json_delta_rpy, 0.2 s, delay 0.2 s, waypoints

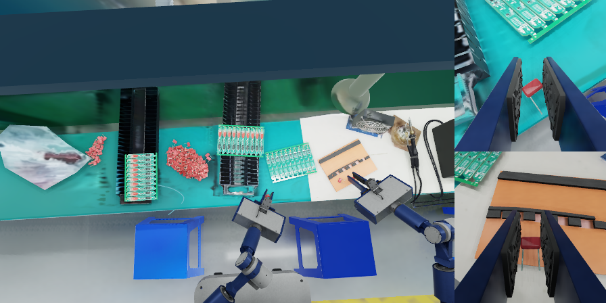R 576 -357 57, 63 37 -68, 51 -86 1, 15. L 539 -59 31, 63 -36 -69, -50 -87 0, 15. Camera 446 88 1162, 22 -1 -97, -6 -100 0

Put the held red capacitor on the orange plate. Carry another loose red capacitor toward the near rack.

{"right": {"position": {"x": 4.8, "y": -9.7, "z": -7.2}, "rotation": {"roll": -0.1, "pitch": -0.3, "yaw": -0.3}, "grip": 0.00}, "left": {"position": {"x": 4.5, "y": -1.8, "z": -6.5}, "rotation": {"roll": 0.0, "pitch": -0.1, "yaw": -0.2}, "grip": 0.00}}
